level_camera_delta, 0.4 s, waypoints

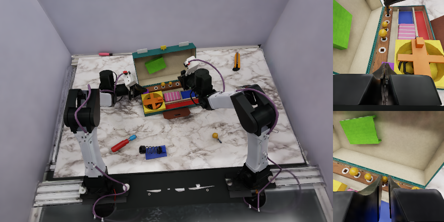R 60 794 629, -52 23 82, 85 0 53, 11. L -125 830 579, 94 15 30, 30 8 -95, 0. Camera 890, -1 88 48, 100 2 0

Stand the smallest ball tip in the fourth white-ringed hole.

R496499501507502504489 L499514496491498501500
